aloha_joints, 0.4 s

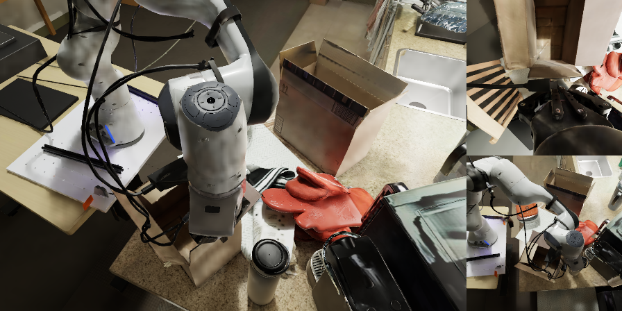R joints 19 24 -55 -109 24 123 -19, 527 -316 273, 0 -1 -100, 45 89 -1, 0. Camera 652 -551 845, -25 59 -77, 92 39 0
[0.337, 0.415, -0.964, -1.908, 0.419, 2.145, -0.336, 0.00]

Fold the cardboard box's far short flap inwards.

[0.321, 0.441, -0.939, -1.891, 0.441, 2.142, -0.345, 0.00]
